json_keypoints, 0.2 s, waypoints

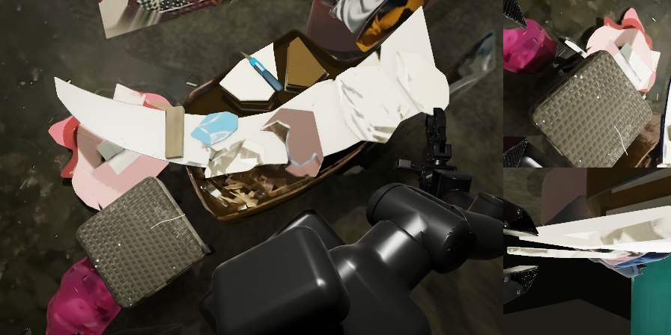R 89 -720 59, 72 -70 -2, 4 2 100, 10. L 310 471 203, 36 -35 -87, -70 -71 -1, 82. Camera 151 -6 1142, 16 -14 -98, -65 -76 0
{"right": {"points": [2.6, -636.8, 60.6, 88.0, -720.7, 43.7, 89.2, -720.2, 73.3]}, "left": {"points": [266.8, 512.2, 306.9, 273.8, 434.3, 202.5, 345.9, 507.0, 203.3]}}

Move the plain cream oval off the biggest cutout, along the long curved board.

{"right": {"points": [3.3, -636.9, 57.2, 88.1, -721.5, 45.2, 88.9, -721.1, 65.2]}, "left": {"points": [266.8, 512.3, 307.0, 273.7, 434.5, 202.5, 345.8, 507.2, 203.3]}}
